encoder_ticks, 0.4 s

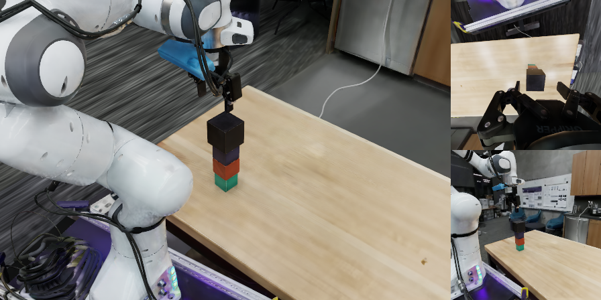R joints -9 -45 11 -158 7 117 14, 324 12 285, 2 -2 -100, 29 96 -2, 88. Camera -515 -486 969, 67 37 -64, 49 -87 0
1949,1541,2176,253,2125,3379,2202,88

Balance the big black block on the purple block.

1964,1531,2165,247,2133,3361,2201,89
